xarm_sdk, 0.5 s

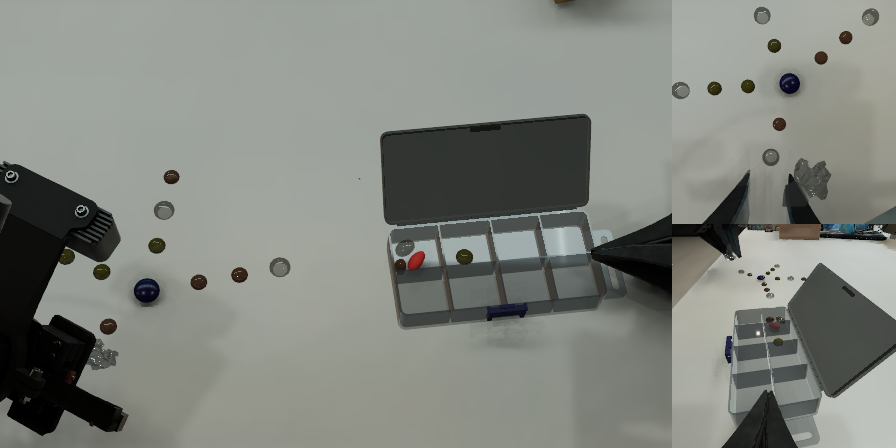R 354 -184 29, 9 97 -23, 100 -9 1, 0. L 287 164 40, 40 -23 -89, -49 -87 1, 23. Camera 5 0 695, 49 -1 -87, -1 -100 0
right.set_servo_cartesian([353.8, -184.0, 29.5, 178.6, -76.8, 86.2])
right.set_gripper_position(0)
left.set_servo_cartesian([286.6, 164.1, 40.3, 179.5, -27.4, -29.4])
left.set_gripper_position(219)

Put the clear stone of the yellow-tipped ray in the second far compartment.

right.set_servo_cartesian([350.2, -186.5, 17.2, 182.5, -73.2, 82.9])
left.set_servo_cartesian([291.3, 162.5, 27.4, 179.6, -27.3, -29.5])
left.set_gripper_position(227)
